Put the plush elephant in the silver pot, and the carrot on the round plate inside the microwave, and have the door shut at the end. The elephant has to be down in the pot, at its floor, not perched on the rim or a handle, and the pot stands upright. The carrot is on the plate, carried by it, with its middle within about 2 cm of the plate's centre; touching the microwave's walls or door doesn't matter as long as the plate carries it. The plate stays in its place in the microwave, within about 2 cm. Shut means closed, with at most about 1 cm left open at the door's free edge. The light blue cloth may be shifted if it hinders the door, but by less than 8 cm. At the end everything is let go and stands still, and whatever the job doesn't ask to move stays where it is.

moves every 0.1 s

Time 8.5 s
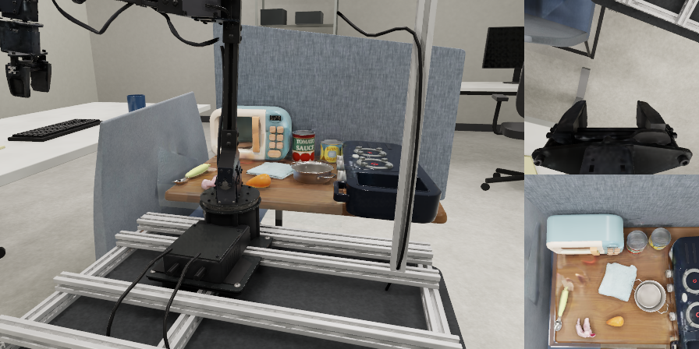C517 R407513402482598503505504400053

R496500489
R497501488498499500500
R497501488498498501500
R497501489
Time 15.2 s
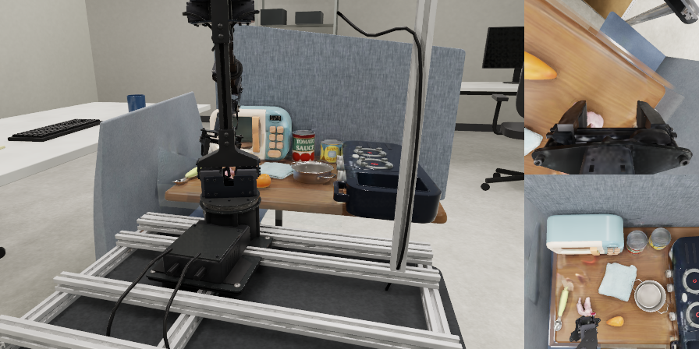C517 R471556461475597492410474466053

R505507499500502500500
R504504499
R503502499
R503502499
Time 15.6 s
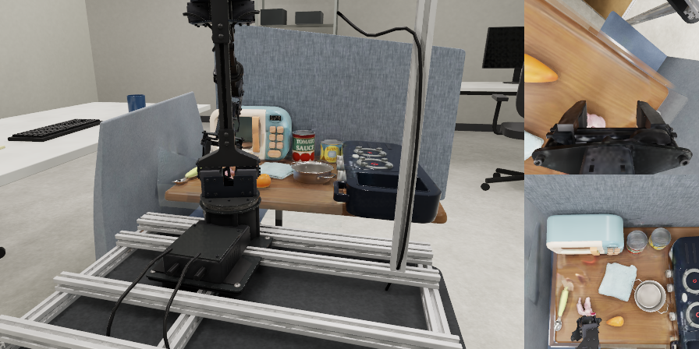C517 R472558461475597492409474466053

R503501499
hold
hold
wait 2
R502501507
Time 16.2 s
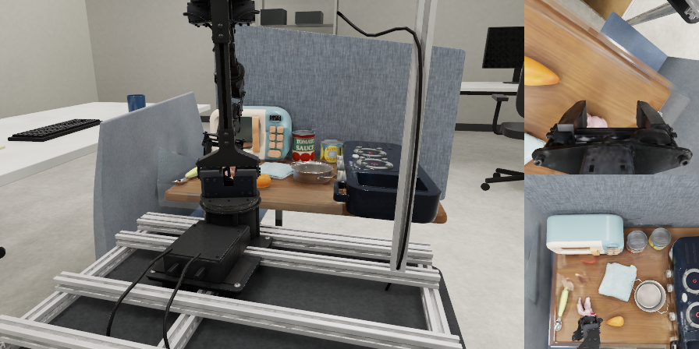C517 R473558461475597492409474467053

R504502514
R507504524
R508505529
R506504521
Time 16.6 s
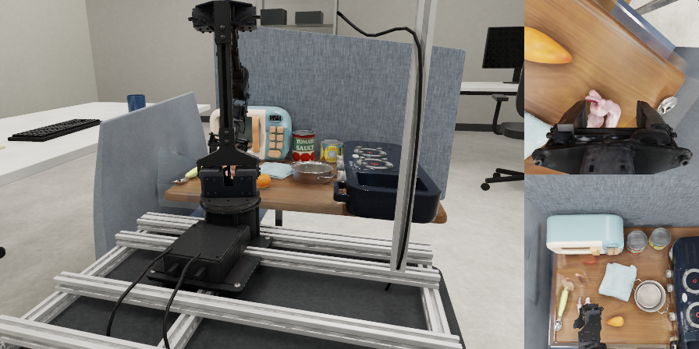C517 R475560470475597493409474468053

R504508515499501500500
R503509513
R503508511
R501508507
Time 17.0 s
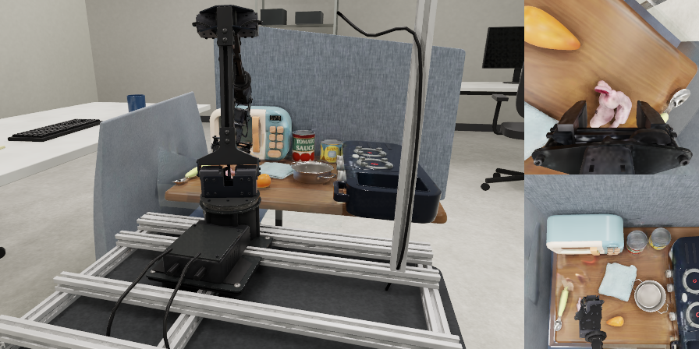C517 R476563474475596491409473469053

R499509504
R499509503
R498507502
R497506502
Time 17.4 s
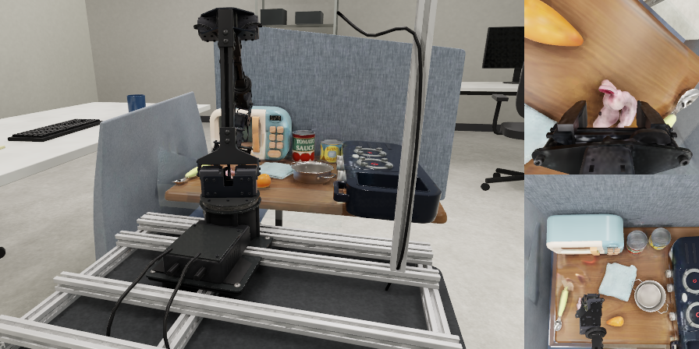C517 R476566475475597492408474469053

R497506501
R497507501
R497506500
R498503500
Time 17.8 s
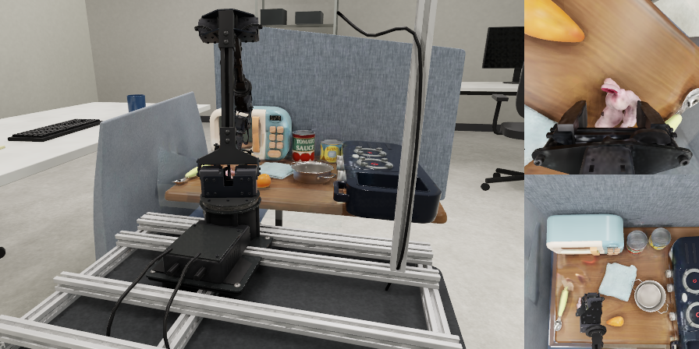C517 R476568476475597493408474469053

R498501501
R498501501
R498501500
hold
R499500500500500500460
R499500500500500500460
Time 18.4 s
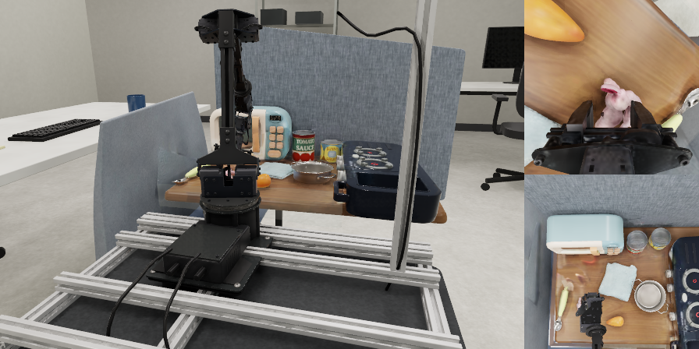C517 R476568476475597493408474470030

R499500500501500500460
R500500500501500500480
R500500500500500500484
R500500499500500500485
R500500500500500500485
R501493501
R503487501
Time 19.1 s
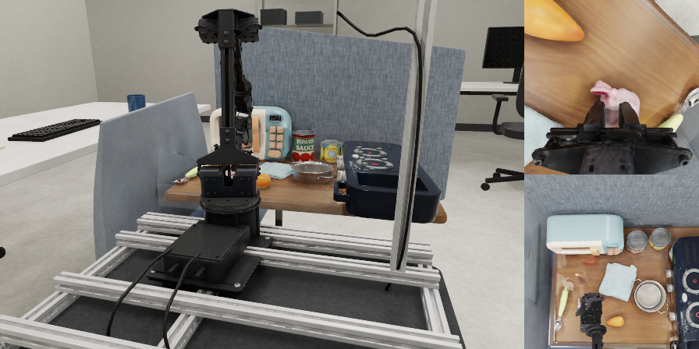C517 R476568476475597493408474470016

R513479501500497499490
R523473500500495498490
R532474502502493498490
R536480501502493497490
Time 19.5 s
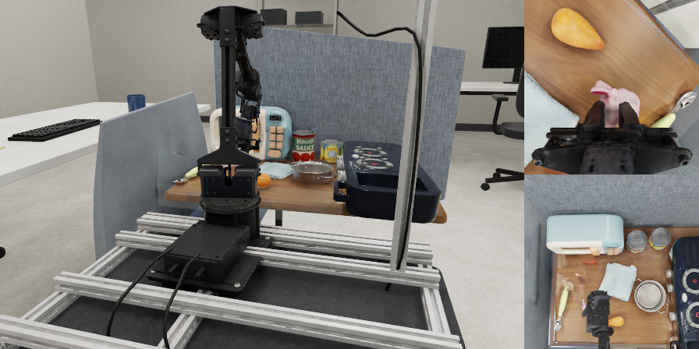C517 R483561475475596490411474462016

R530486500500494497490
R531488499501493497490
R536490499501492497490
R538490498501492497490
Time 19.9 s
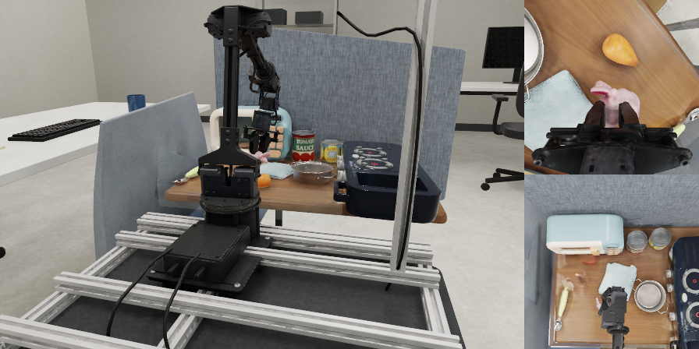C517 R496556475479597490416477452015

R538492499501492497490
R539495498500492497490
R539496498500492497490
R537500497500493498490
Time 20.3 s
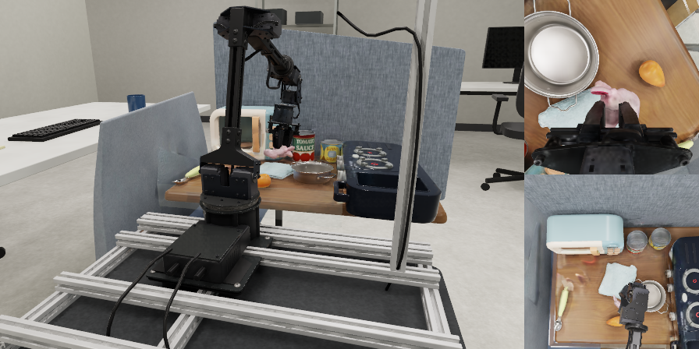C517 R510553475484598491422482440015

R533501497500494498490
R528500497500494498490
R522500497500495498490
R518500498499497498490
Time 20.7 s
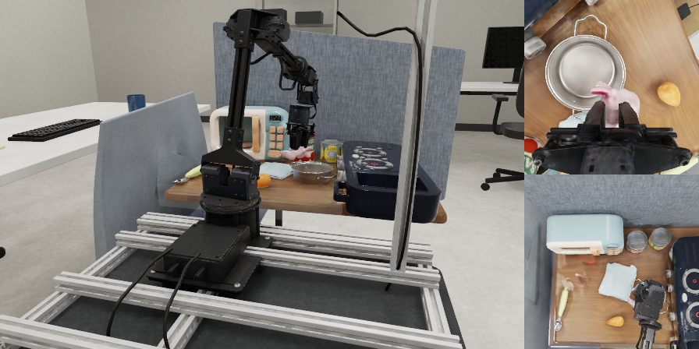C517 R520554475486599492426484434015

R512500499
R511500498499498499490
R511500497499497499490
R512499497
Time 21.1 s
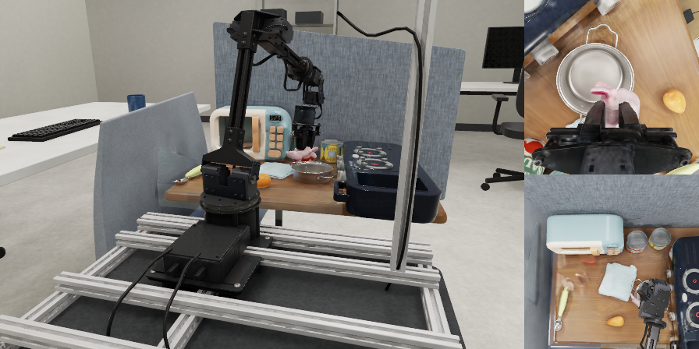C517 R523554474487599492428485432015

R511499498499498499490
R510500498
R510500498499498499490
R509500498
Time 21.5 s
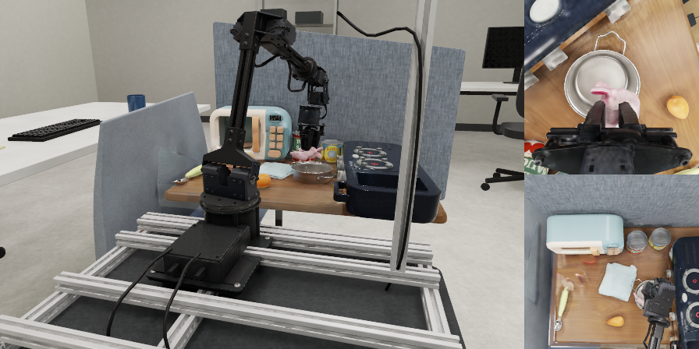C517 R526554474487599492430485430015

R506500498
R504499498
R503499497
R503499498
R503499498
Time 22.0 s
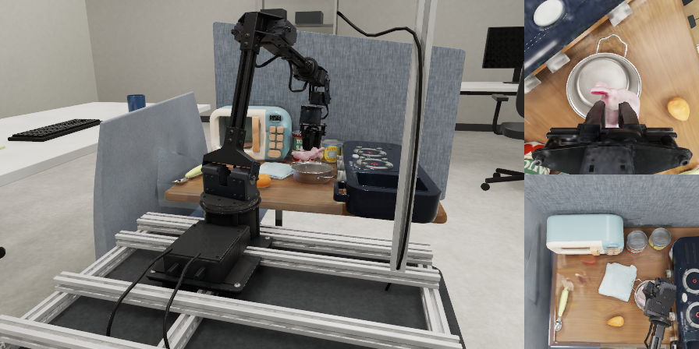C517 R527554474488599491430485430015

R502499498
hold
hold
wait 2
R503504500
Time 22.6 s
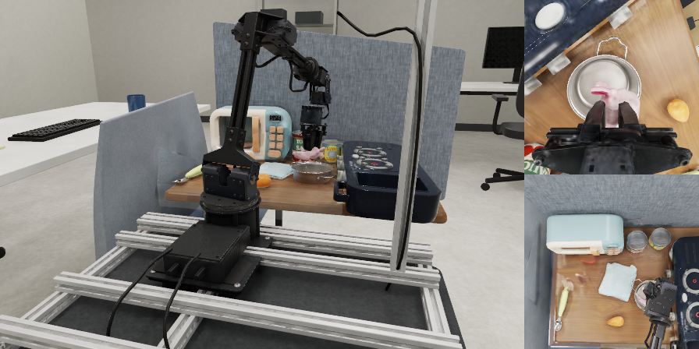C517 R527554474488599491430485430015

R504507499
R505515499
R504519499
R503516500
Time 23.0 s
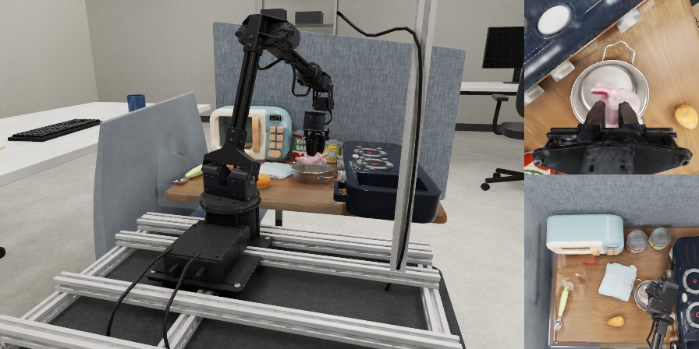C517 R529558474488599491430485430015

R501513499
R501513500
R501512500
R501511499
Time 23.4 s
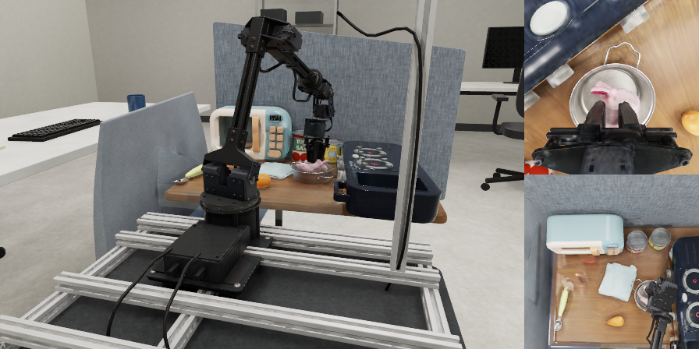C517 R529562474488599491430485430015

R501509499
R501509500
R501509500
R500509500
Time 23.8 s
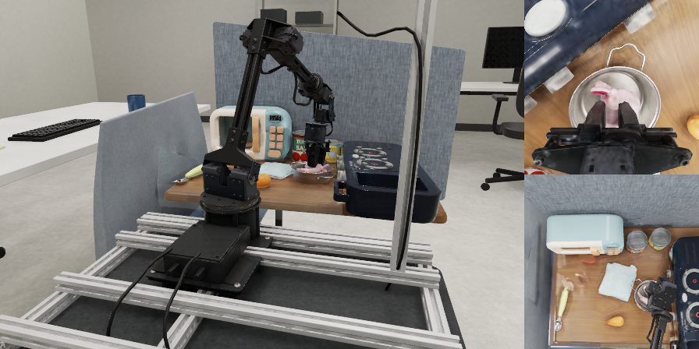C517 R530565474488599491430485430014

R500506499
R500503500
hold
R500502500
hold
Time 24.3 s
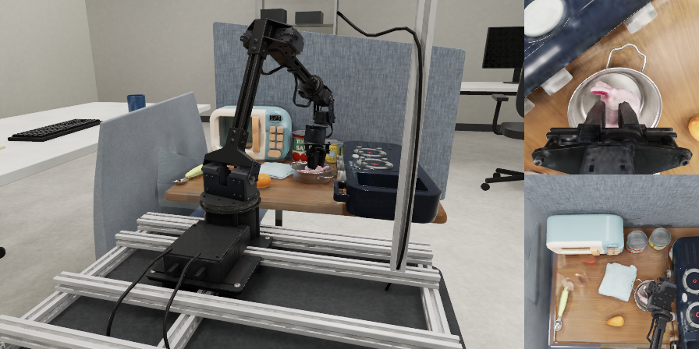C517 R530566474488599490430485430014

hold
hold
R500501500500500499524
R499501500500500500524
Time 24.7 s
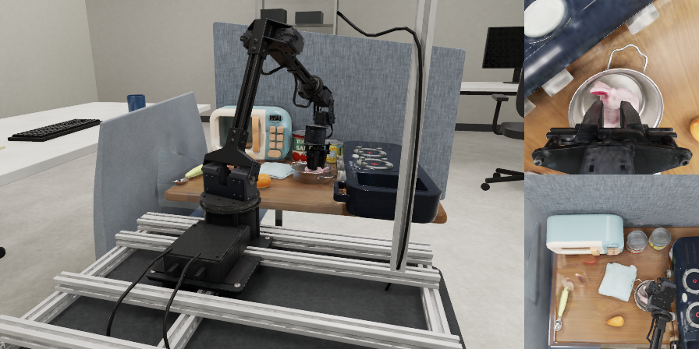C517 R530566474489599491430485430027

R499500500500500500519
hold
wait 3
R500492500
R500485500
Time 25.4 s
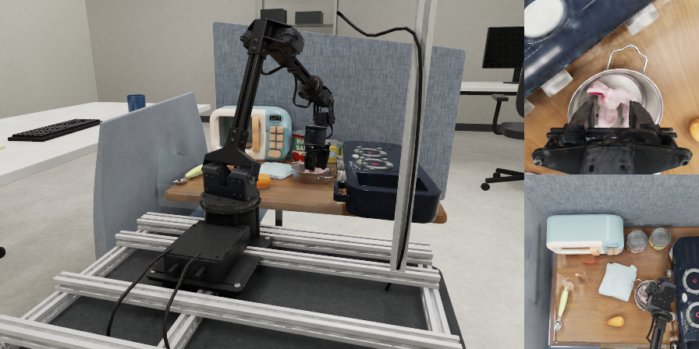C517 R530566474488599490430485430037

R497478503501502501500
R493472504502504501500
R488472508505507501500
R483477511506510503500
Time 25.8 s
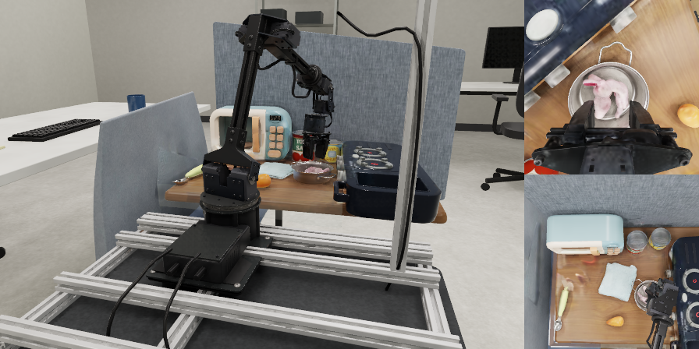C517 R528558474487599493425485436037

R477483514508513504500
R473487516509513504500
R471488517510514504500
R471490516510514503500
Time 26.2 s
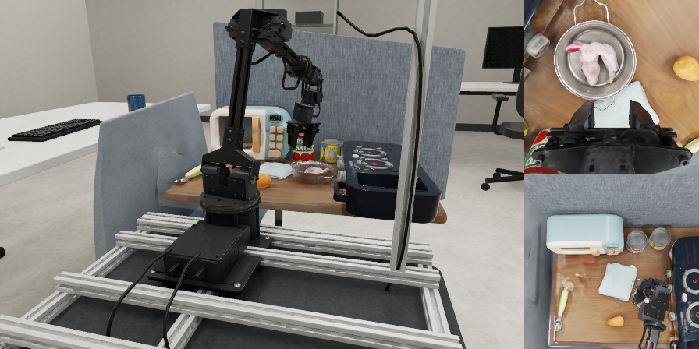C517 R519553480483598509414489451037

R471490516510514503500
R471490516510514502500
R472490517510515502500
R472491518510515502500
